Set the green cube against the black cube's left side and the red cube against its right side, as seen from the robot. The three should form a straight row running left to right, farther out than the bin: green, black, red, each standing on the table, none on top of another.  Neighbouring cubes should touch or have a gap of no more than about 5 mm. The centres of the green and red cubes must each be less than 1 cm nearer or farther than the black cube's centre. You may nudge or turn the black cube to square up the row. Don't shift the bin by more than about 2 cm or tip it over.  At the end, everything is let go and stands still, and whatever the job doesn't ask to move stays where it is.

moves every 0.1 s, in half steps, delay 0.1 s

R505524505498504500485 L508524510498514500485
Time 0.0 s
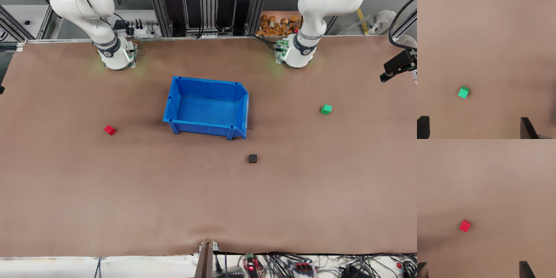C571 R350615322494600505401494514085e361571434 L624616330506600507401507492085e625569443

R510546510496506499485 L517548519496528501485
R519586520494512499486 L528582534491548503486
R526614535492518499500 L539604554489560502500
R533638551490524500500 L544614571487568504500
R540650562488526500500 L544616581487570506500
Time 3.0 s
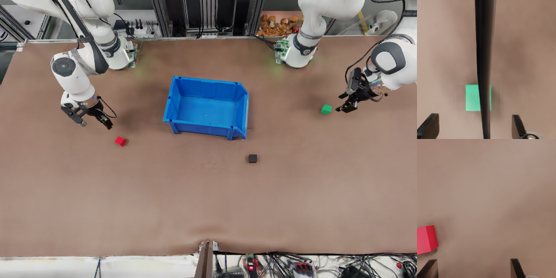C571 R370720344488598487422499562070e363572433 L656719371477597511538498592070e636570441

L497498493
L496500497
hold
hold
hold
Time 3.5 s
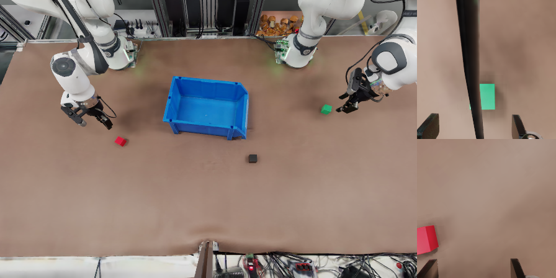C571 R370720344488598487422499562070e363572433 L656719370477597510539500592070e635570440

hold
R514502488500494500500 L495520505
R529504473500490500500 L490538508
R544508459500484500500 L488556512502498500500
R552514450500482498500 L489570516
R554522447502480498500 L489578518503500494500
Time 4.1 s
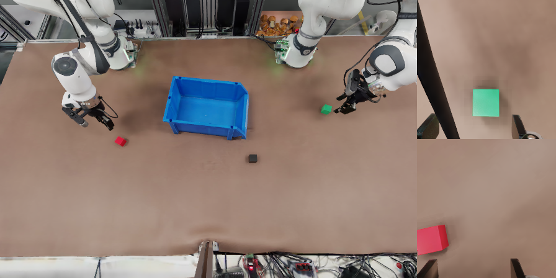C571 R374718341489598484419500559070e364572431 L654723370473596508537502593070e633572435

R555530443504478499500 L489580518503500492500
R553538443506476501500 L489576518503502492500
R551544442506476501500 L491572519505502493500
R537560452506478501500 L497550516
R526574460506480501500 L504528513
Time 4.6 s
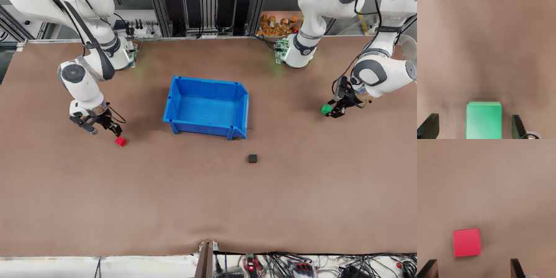C571 R383720332491598482413501550070e365575423 L651736372477597511537499593070e628575423

R512586470506486501500 L507510505e524502500
R505594474504490499500 L506500499e525498509
R500594476502494498500 L504498499
R500592478 L506494501
R501568482 L506494503
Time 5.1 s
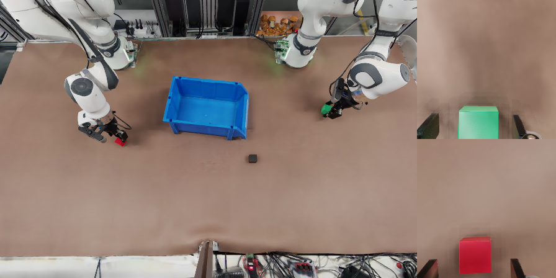C571 R383732329491598484410500544070e366581413 L651738373476597511537499593070e630577421

R503548484 L502492502
R504530489 L498492500
R504518491 L496492501
R503516492 L495494503
R501516494 L495498505
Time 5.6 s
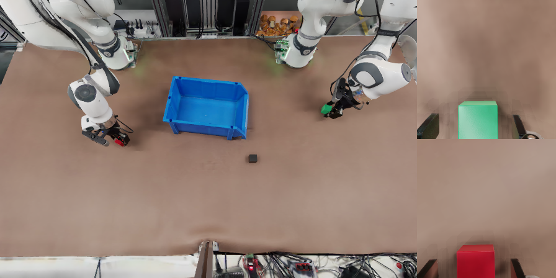C571 R384736328492598484410500544070e367584408 L652737372477597510539499592070e631576421

R501518496 L495500507
R501516496 L496502509
R501512496 L497502508
R500506498 L499500504
hold
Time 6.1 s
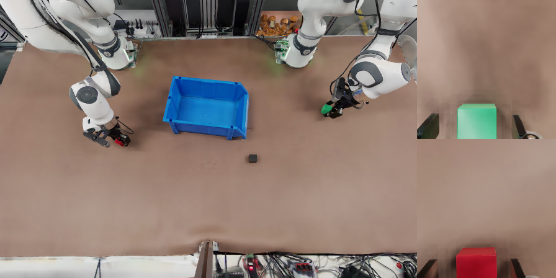C571 R384738327492598484410500544070e368585406 L651737373477597511538499593070e631576422

hold
R500494502
R500496502
R500496502
R500496502
R500496502
R500496502
R500496502
R500496502500500500460 L500502500500500500460
R500496502500500500460 L500502500500500500460
R500496502500500500460 L500502500500500500460
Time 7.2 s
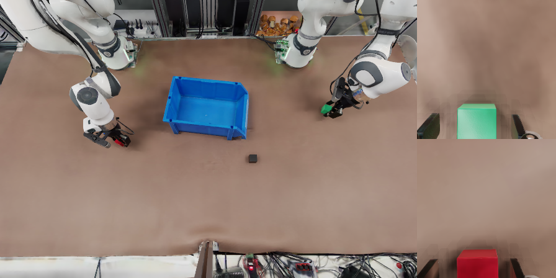C571 R384739327492598484410500544061e368585406 L651737373477597510537499593062e631576422

R500496502500500500460 L500500500500500500460
R500496502500500500463 L500500500500500500461
R499498504502500500465 L500502500500500500466
R499498504502500500465 L500502500500500500466
R499500504502500500465 L500502500500500500466
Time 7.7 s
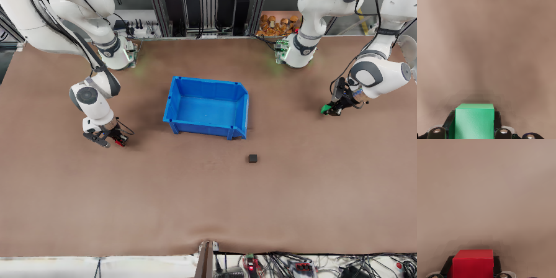C571 R384738327492598484410500544036e367585407 L651737373477597510537499593034e631576423

R499500506
R499500506
R499500506
R499500506
R499472504 L500474500
R498444502 L500448500
R506398499500494500490 L493402495500496502490
R514364501500488500490 L479362490497494504490
R560366495500478500490 L439356465497490506490
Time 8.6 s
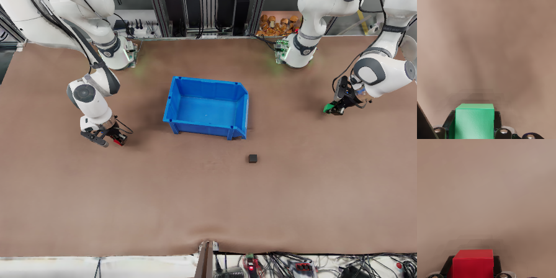C571 R385728326492598485410499543036e367581412 L653730372479597512537496593034e632573429

R601380492500472500490 L403366442495486507490
R643430485500468498490 L372412422497486506490
R668472472501468496490 L356456409499486504490
R682504460503466496490 L353490400504488501490
R686520448505466497490 L354508386504486501490
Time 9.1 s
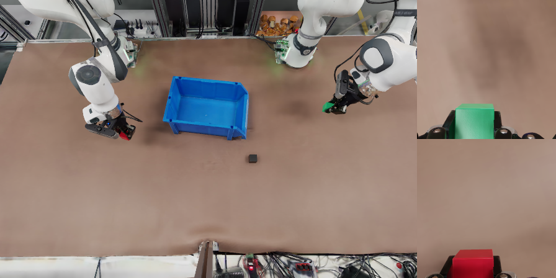C571 R408711325493598481403498526036e370577421 L632712359476597506529501596034e631570443

R690530441505466497490 L360516373504484501490
R689534435504466499490 L362524367504484501490
R689534433502466498490 L362526363506484501490
R689534431502464500490 L360528363506484501490
R689532431502464500490 L357528360504484501490
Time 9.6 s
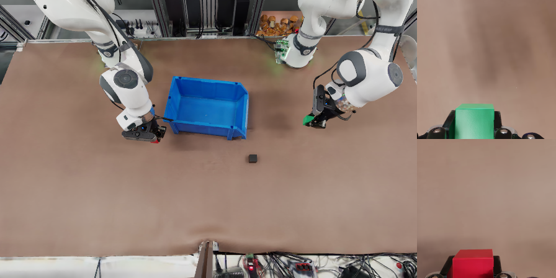C571 R442711320498598482400499506036e380585411 L606712340476597504520501598034e622573431

R689532431500464500490 L354526362504482503490
R691534431500464500490 L350526361504482503490
R691536433500464500490 L350528363504482503490
R693542433500464500490 L355538368504484503490
R693546433500464500490 L360548375503486505490e440588392
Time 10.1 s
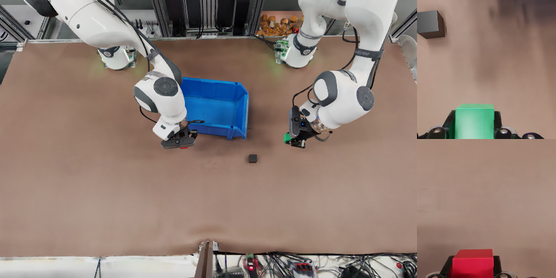C571 R475712313502598482401500485036e393600400 L581713319477597501510501600034e612581416

R674576436500466500490 L392566403505490505490e453584402
R655606441500468500490 L424580427505492505490
R607626448500474500490 L460568450504494503490
R567632455498482500490 L482548466504496503490
R533618463498488502490 L486524477
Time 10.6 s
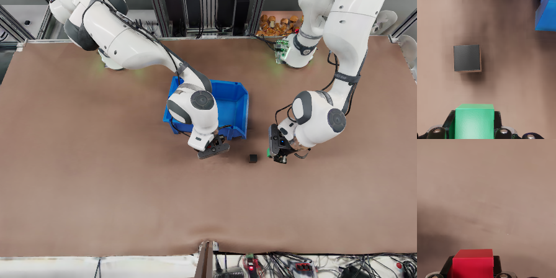C571 R499721309505599485405500469036e406621394 L568722308476597501506500600034e605590405

R516596470496492501490 L487510481503498505490
R513572476496494501490 L484506485503498505490
R511558482494494501490 L484508489503498505490
R513550484494494501490 L485512491
R513550486494494501490 L489512496
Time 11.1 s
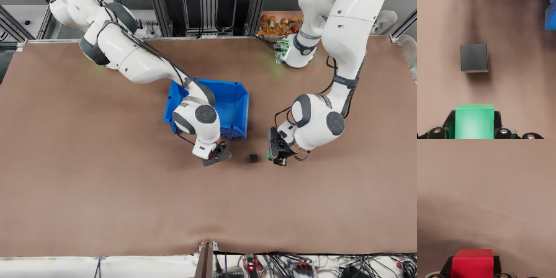C571 R500733306506599486405501467036e410633392 L567722306476597500505501600034e604592403

R513544486494494501490 L494510497
R511540486494494501490 L498504498
R511536486494494501490 L500500500
R511534486494494501490 L500496502
R511532486494494501490 L499496504
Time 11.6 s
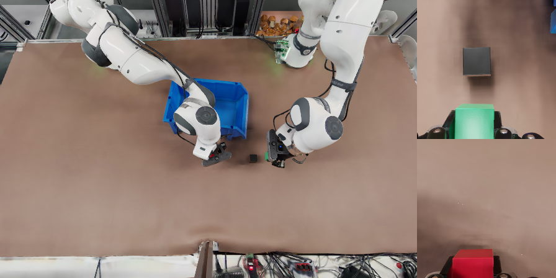C571 R500735306505599486405501467036e410636392 L566724305475597502504499600034e604594401

R510532488494494501490 L501496504
R510530488494496501490 L501496504
R510522490 L501496504
R508510491 L501496504
R503504494 L501496504
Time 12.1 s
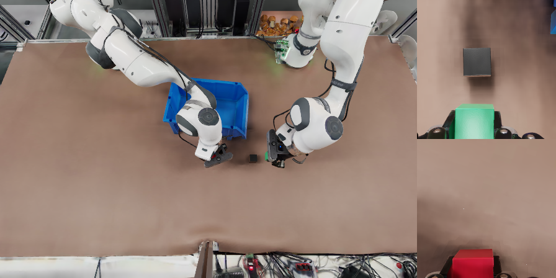C571 R502739305505598483406499465036e412639392 L566724305475597502504499600034e604594401

L501496504
R496502501 L501496504
R495502503 L501496504
R495502503 L501496504
R495502503 L501498504
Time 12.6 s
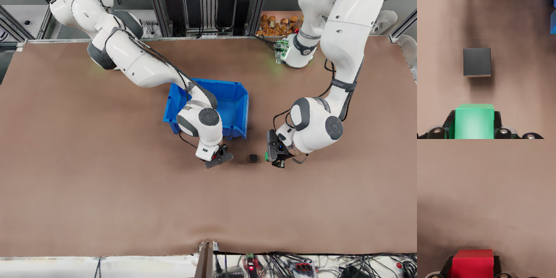C571 R502739304505598483406499465036e412640392 L566724305475597502504499600034e604594401

R495502503 L501498504
R495502503 L501500504
R495502503 L503500505
R495502503 L503502505
R495502503 L501500504
R495502503
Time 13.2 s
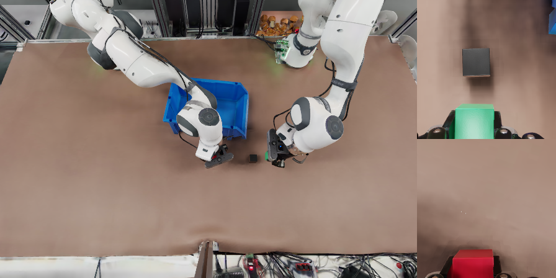C571 R502739304505598483406499465036e412640392 L566724306475597502505499600034e604593401

R495502503
R495502503
R495502503
R495502503
R495502503
R495502503502500500535
R495502503502500500535
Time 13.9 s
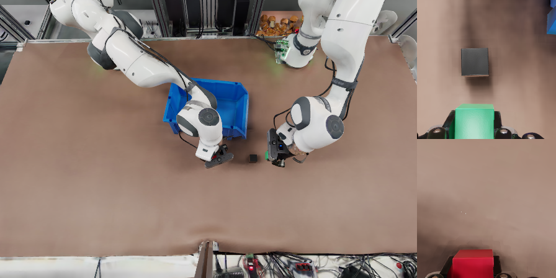C571 R502739304505598483406499465036e412640392 L566724306474597502505499600034e604593402

R495502503502500500535
R497500504500500500527
R502492500500500498515
R504486501
R504486501
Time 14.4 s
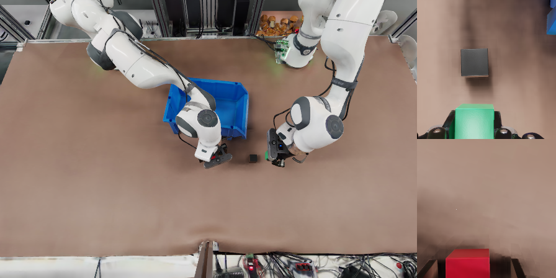C571 R501741304506598483406499465070e412640392 L566724306474597502505499600034e604593402

R502486502
R502488502
R501494504
R499498506
R499502508
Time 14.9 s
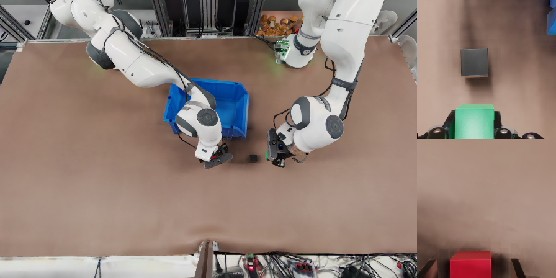C571 R502739304506598482406500465070e412639392 L566724306474597502505499600034e604593402

R497502506
R497474506 L492520497
R497444504 L482538497500496500490
R489398502 L472554495
R479362504 L467568492
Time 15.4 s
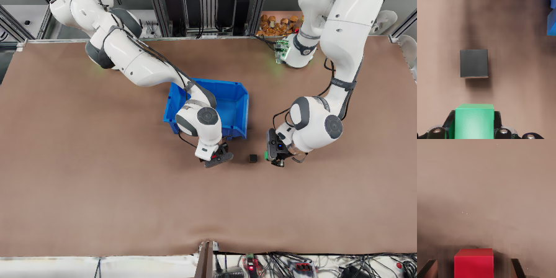C571 R502735304506598482406500465070e411636392 L565725306474597502504499600034e604594401

R438356505 L463574491
R397364510 L460572487
R351404514 L467552482
R322440516506500501500 L474532477
R310464518 L482516476
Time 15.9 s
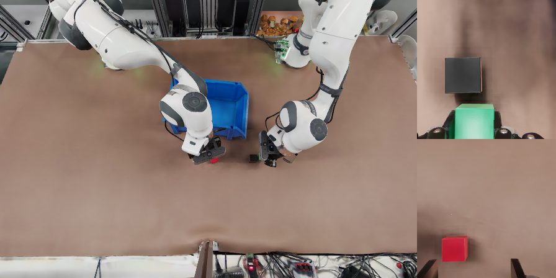C571 R489711302505598481406498465070e401616394 L561735308476597502504499600034e600598398

R309476520 L486508477
R315476521 L487506479
R321470520 L487508481
R326466517 L488510486
R329462512 L492510490
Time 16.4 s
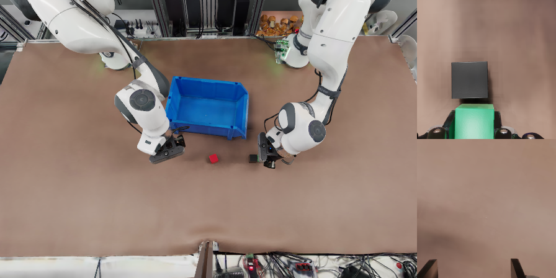C571 R453707302503599484406497465070e382595399 L560736306475597501504500600034e600600397

R338462509 L495508495
R347462505
R378464502497500493500
R405468499497500493500 L502496502
R450474495497500493500 L501496504
